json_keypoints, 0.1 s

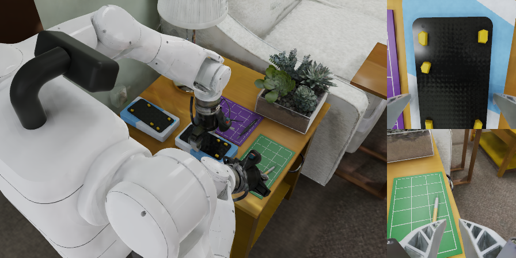R 432 -165 106, 75 -16 -64, -21 -98 0, 22. L 489 71 40, 0 0 -100, -100 -5 0, 91. Camera -199 -396 1089, 51 38 -77, 60 -80 0
{"right": {"points": [341.6, -145.5, 183.4, 436.0, -144.7, 106.4, 427.2, -185.4, 106.5]}, "left": {"points": [488.9, 70.6, 160.1, 433.5, 67.8, 40.1, 544.3, 73.5, 40.1]}}

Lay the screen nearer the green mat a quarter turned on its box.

{"right": {"points": [341.5, -145.4, 183.4, 436.1, -143.7, 106.4, 426.9, -186.1, 106.4]}, "left": {"points": [489.1, 70.7, 162.2, 433.7, 67.8, 42.3, 544.3, 73.4, 42.2]}}
